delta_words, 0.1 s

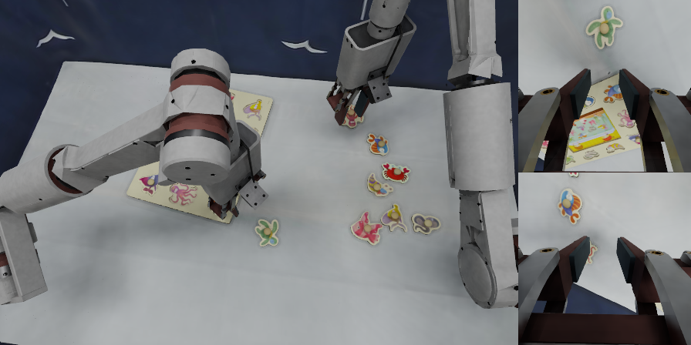R 140 493 331, 0 100 1, -92 1 -38, 32. L -57 511 171, 0 100 1, -68 0 -73, 34. Camera 585, -5 91 40, 100 5 0

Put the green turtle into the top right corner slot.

R left 3 down 1 near 3 tipleft 1 open 1 L right 32 down 8 near 16 cw 9 open 1
